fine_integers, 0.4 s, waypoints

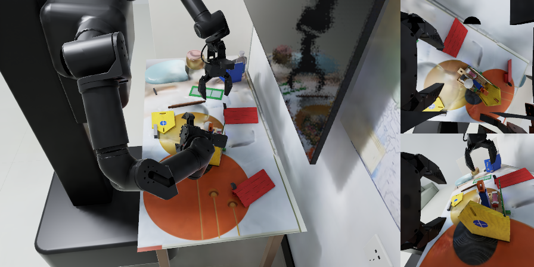R 196 4 138, -23 78 -58, -30 -62 -72, 104. L 368 206 123, -1 -33 -94, -94 -33 12, 108. Camera 194 -895 1032, 7 70 -71, 100 -9 0
19640,449,13826,-22127,2138,4324,10421,36844,20610,12267,23429,-16212,2695,10764

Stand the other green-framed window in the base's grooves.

19659,476,13829,-22131,2151,4320,10364,35414,31467,8944,27753,-11178,1266,10678
